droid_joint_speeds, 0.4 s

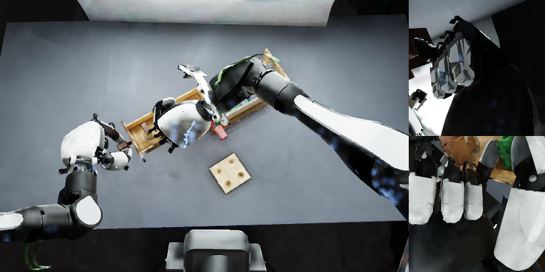R joints -19 -98 102 66 -69 144, 438 93 105, 15 12 -98, 64 -77 1, 17, tips 38 93 68, 40 51 74, 25 72 4, 39 72 -9, 55 69 -26. L joints 58 -48 32 105 70 -106, 368 212 94, 42 -76 -49, 87 50 -2, 15, tips 31 -89 67, 31 -50 67, 17 -69 6, 32 -69 -7, 46 -70 -20. Camera 155 8 867, 29 2 -96, 0 -100 -2

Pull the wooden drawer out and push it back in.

[-0.01, -0.02, 0.03, 0.01, 0.00, -0.02, 1.00, 0.000, 0.000, 0.000, 0.000, 0.000, 0.000, 0.000, 0.000, 0.000, 0.000, 0.000, 0.000, 0.000, 0.000, 0.000, 0.00, 0.00, 0.00, 0.00, 0.00, 0.00, 1.00, 0.000, 0.000, 0.000, 0.000, 0.000, 0.000, 0.000, 0.000, 0.000, 0.000, 0.000, 0.000, 0.000, 0.000, 0.000]
